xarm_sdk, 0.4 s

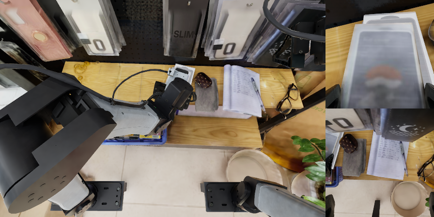R 273 -272 753, 46 2 -89, 2 -100 -1, 98. L 360 -38 477, 78 -20 -59, -29 -96 -6, 84. Camera 53 3 1000, 40 1 -92, 1 -100 0
right.set_servo_cartesian([272.7, -271.7, 752.8, -179.3, -27.4, 0.8])
right.set_gripper_position(849)
left.set_servo_cartesian([360.0, -37.8, 476.9, -174.5, -53.9, -21.0])
left.set_gripper_position(728)

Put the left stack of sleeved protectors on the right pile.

right.set_servo_cartesian([272.6, -271.7, 752.9, -179.3, -27.4, 0.8])
right.set_gripper_position(850)
left.set_servo_cartesian([371.6, -46.1, 492.1, -178.6, -57.5, -16.3])
left.set_gripper_position(689)
